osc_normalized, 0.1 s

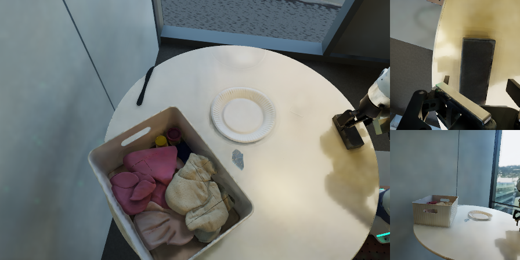R 143 -232 47, 1 0 -100, 96 28 1, 88. Camera 629 255 865, 4 -46 -88, -100 -8 0

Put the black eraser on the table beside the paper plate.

[-0.001, 0.003, -0.038, 0.000, 0.000, 0.000, -1.00]
